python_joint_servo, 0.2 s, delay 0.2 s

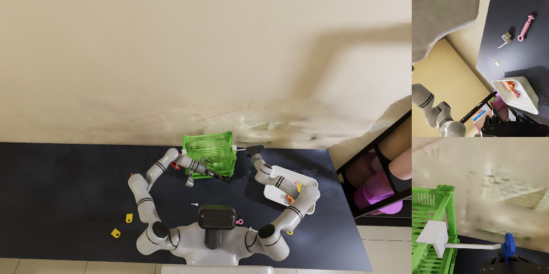R joints 50 65 -129 -98 -140 -59 -127, 540 -244 244, 74 1 -67, 15 -98 15, 12. L joints -61 -82 122 65 38 70 25, 309 -75 336, -25 -90 -36, 63 13 -77, 28. Camera -126 14 1422, 54 2 -84, 3 -100 -1
right.servo_j([0.871, 1.142, -2.251, -1.706, -2.451, -1.034, -2.213])
right.gripper.move(0.012)
left.servo_j([-1.066, -1.435, 2.127, 1.129, 0.666, 1.224, 0.438])
left.gripper.move(0.028)

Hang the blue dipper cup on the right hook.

right.servo_j([0.873, 1.163, -2.259, -1.713, -2.474, -1.045, -2.196])
right.gripper.move(0.000)
